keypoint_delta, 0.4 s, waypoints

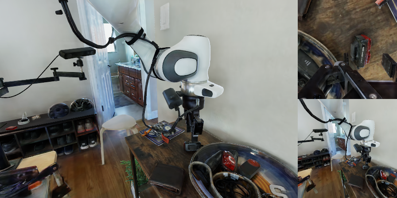R 142 319 476, -1 100 0, -3 0 100, 59. Camera 389, -2 33 94, 100 6 0

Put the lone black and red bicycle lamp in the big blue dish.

R499549501501499495499499504
